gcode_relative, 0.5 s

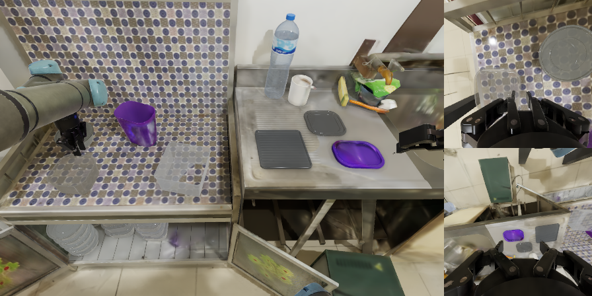R 383 -362 422, 48 2 -87, -1 100 2, 88. L 522 596 99, -15 -1 -99, 99 4 -15, 30. Camera 3 -8 773, 67 9 -73, 15 -99 2

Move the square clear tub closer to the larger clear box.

T2 G91 G1 X-2.8 Y-0.4 Z-25.5 A0.0 B0.0 C0.0 S29.8
